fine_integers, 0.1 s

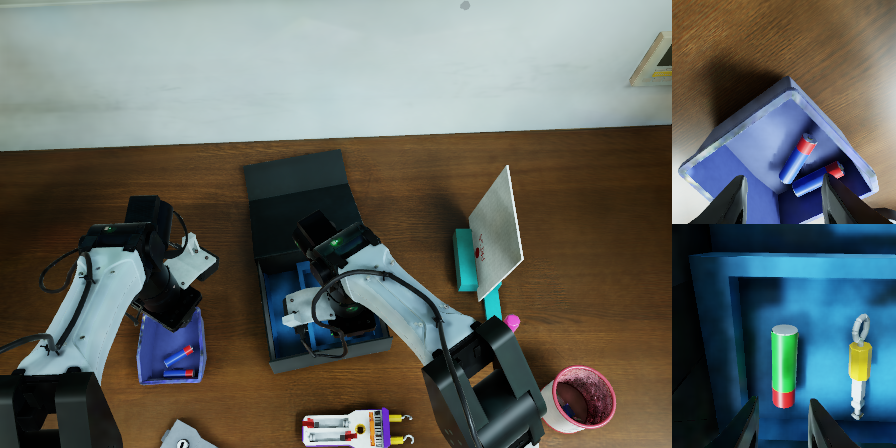R 349 -24 63, -2 -1 -100, 99 16 -2, 24. L 359 250 98, -2 0 -100, -55 -84 1, 34. Camera 60 -7 941, 47 0 -88, -3 -100 -1
34921,-2426,6304,-20339,-23851,299,2363,35902,25010,9773,30042,-8986,-262,3399

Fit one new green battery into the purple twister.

34932,-2439,5866,-20346,-23806,298,2400,35824,24956,9751,30012,-9029,-310,3370
